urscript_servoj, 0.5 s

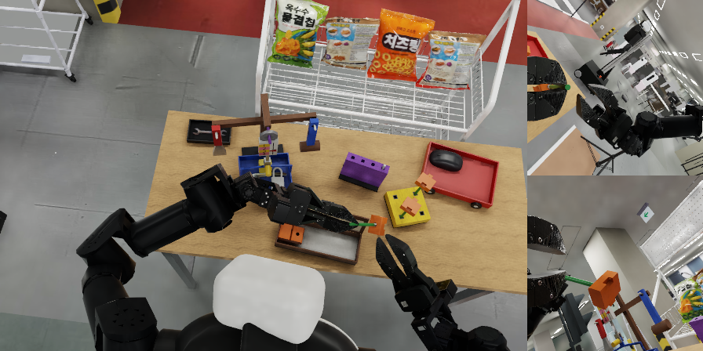R joints 92 -71 -40 -125 -153 34 57, 299 -249 297, 76 58 28, -13 56 -82, 22. L joints -45 32 -55 -116 18 7 -47, 329 -173 312, -16 -96 -24, -79 27 -56, 7. Camera -8 16 1328, 39 2 -92, 9 -100 2
servoj([1.6046, -1.2334, -0.7003, -2.1837, -2.6706, 0.5865, 1.0019]) # right
rq_move(195) # right
servoj([-0.7842, 0.5568, -0.9638, -2.0161, 0.3104, 0.1249, -0.8263]) # left
rq_move(237) # left

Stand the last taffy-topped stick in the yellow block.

servoj([1.6047, -1.2323, -0.7004, -2.1837, -2.6706, 0.5871, 1.0007]) # right
rq_move(194) # right
servoj([-0.7529, 0.4975, -0.9620, -1.9346, 0.2302, -0.0528, -0.7685]) # left
rq_move(255) # left
